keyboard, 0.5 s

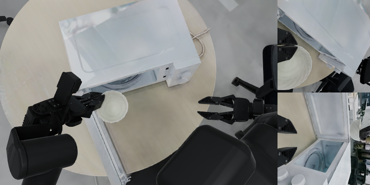R 223 891 164, -92 38 13, 12 -7 99, 31. L -122 785 170, 50 76 42, 76 -15 -63, 5. Camera 1097, 0 97 23, 100 0 0

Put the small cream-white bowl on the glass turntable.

R> a123 r17 s32 i4 q6 x1 L> d65 f84 w19 q1 x5
